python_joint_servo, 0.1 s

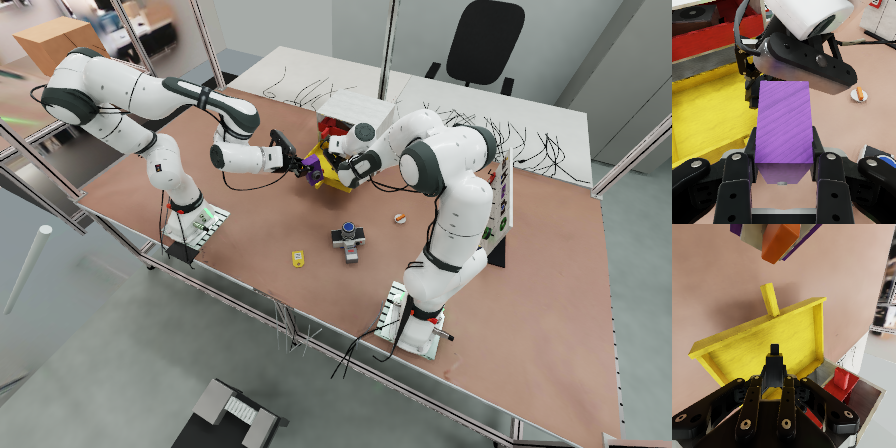R joints 53 10 -4 -132 -12 176 -95, 419 -10 207, 37 41 -83, 29 80 52, 27. L joints -43 -25 -29 -149 75 154 -106, 225 38 332, 73 -42 -54, -51 -86 -3, 37. Camera -466 -403 1069, 53 25 -81, 43 -90 0
right.servo_j([0.927, 0.181, -0.063, -2.298, -0.212, 3.072, -1.663])
right.gripper.move(0.027)
left.servo_j([-0.744, -0.432, -0.501, -2.606, 1.314, 2.686, -1.846])
left.gripper.move(0.037)

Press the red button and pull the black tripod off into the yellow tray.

right.servo_j([0.987, 0.246, -0.126, -2.310, -0.260, 3.171, -1.596])
right.gripper.move(0.000)
left.gripper.move(0.000)
